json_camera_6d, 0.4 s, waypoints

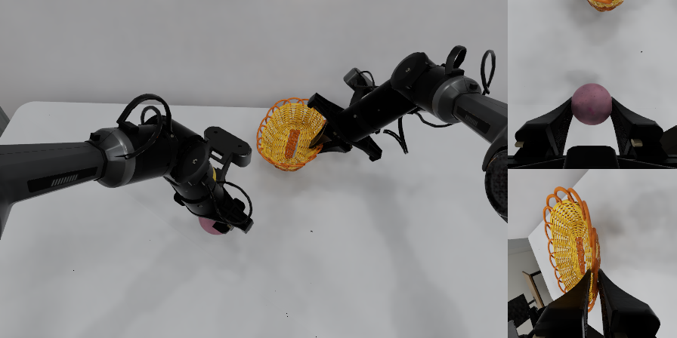R 117 -45 710, -55 35 75, 76 57 29, 10. L -60 72 639, 15 41 90, 80 48 -35, 55. Camera 636, 0 -61 -79
{"right": {"position": [0.117, -0.045, 0.710], "rotation": [0.330, -0.739, 0.588, 0.764, 0.575, 0.294], "gripper": 0.010}, "left": {"position": [-0.060, 0.072, 0.639], "rotation": [0.576, -0.774, 0.263, 0.804, 0.478, -0.354], "gripper": 0.055}}

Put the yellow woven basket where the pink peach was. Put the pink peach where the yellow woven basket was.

{"right": {"position": [0.241, -0.061, 0.718], "rotation": [0.547, -0.658, 0.517, 0.658, 0.720, 0.221], "gripper": 0.000}, "left": {"position": [-0.197, -0.001, 0.690], "rotation": [0.242, -0.894, 0.377, 0.969, 0.200, -0.147], "gripper": 0.044}}
